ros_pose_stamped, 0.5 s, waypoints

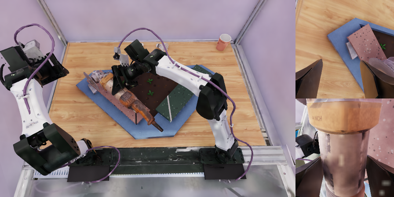R 263 167 184, -13 78 -62, 52 -47 -71, 65. L 323 424 238, 77 0 -63, 24 -93 28, 62. Camera -122 44 838, 46 -1 -89, -2 -100 0
right_pose: {position: {x: 0.2627, y: 0.1674, z: 0.1844}, orientation: {x: -0.856, y: -0.274, z: -0.064, w: 0.434}}
right_gripper: {position: 0.0648}
left_pose: {position: {x: 0.3226, y: 0.4236, z: 0.2381}, orientation: {x: 0.888, y: 0.172, z: 0.420, w: 0.079}}
left_gripper: {position: 0.0622}

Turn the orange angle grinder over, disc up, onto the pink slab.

right_pose: {position: {x: 0.2546, y: 0.1681, z: 0.1249}, orientation: {x: -0.849, y: -0.283, z: -0.051, w: 0.444}}
right_gripper: {position: 0.0246}
left_pose: {position: {x: 0.3229, y: 0.4236, z: 0.2384}, orientation: {x: 0.888, y: 0.174, z: 0.418, w: 0.079}}
left_gripper: {position: 0.0617}
